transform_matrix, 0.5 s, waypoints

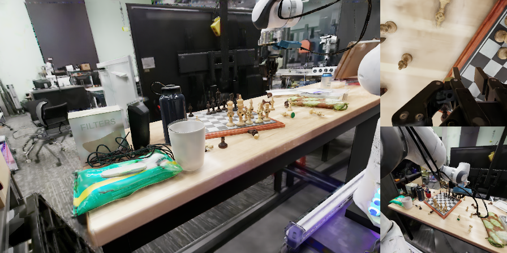R 492 -189 164, 1 1 -100, -16 99 1, 28. Camera -70 582 273, 82 -48 -31, -53 -84 -9
matrix: -0.987 -0.161 0.015 0.492 -0.160 0.987 0.013 -0.189 -0.017 0.010 -1.000 0.164; gripper: 0.028

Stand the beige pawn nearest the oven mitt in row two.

matrix: -1.000 -0.018 0.003 0.532 -0.018 1.000 0.006 -0.282 -0.003 0.006 -1.000 0.139
